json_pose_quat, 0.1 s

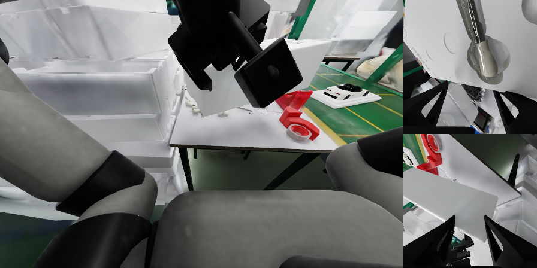R 294 24 246, 58 -25 -77, -32 80 -50, 57. L 473 28 265, 10 -59 -80, 6 81 -59, 90. Base. Camera 65 61 320, 70 1 -71, 0 -100 -1
{"right": {"position": [0.294, 0.024, 0.246], "rotation": [0.264, -0.234, 0.912, -0.207], "gripper": 0.057}, "left": {"position": [0.473, 0.028, 0.265], "rotation": [0.059, 0.011, 0.948, -0.312], "gripper": 0.090}, "base": [0.000, 0.000, 0.000]}

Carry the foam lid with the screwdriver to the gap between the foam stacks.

{"right": {"position": [0.294, 0.016, 0.254], "rotation": [0.277, -0.275, 0.902, -0.186], "gripper": 0.058}, "left": {"position": [0.468, 0.032, 0.270], "rotation": [0.081, -0.003, 0.944, -0.318], "gripper": 0.089}}
